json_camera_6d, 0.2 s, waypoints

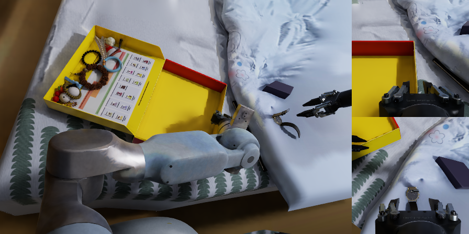R 443 -25 820, -53 22 82, 62 -56 55, 62. L 161 -13 843, 4 -30 95, 92 38 8, 29. Camera 718, 35 -43 -84
{"right": {"position": [0.443, -0.025, 0.820], "rotation": [-0.583, -0.796, -0.162, 0.620, -0.565, 0.545], "gripper": 0.062}, "left": {"position": [0.161, -0.013, 0.843], "rotation": [0.384, -0.876, -0.290, 0.922, 0.378, 0.080], "gripper": 0.029}}

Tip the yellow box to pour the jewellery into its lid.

{"right": {"position": [0.443, -0.025, 0.820], "rotation": [-0.588, -0.791, -0.167, 0.617, -0.572, 0.541], "gripper": 0.063}, "left": {"position": [0.167, -0.018, 0.825], "rotation": [0.388, -0.875, -0.289, 0.921, 0.380, 0.083], "gripper": 0.030}}
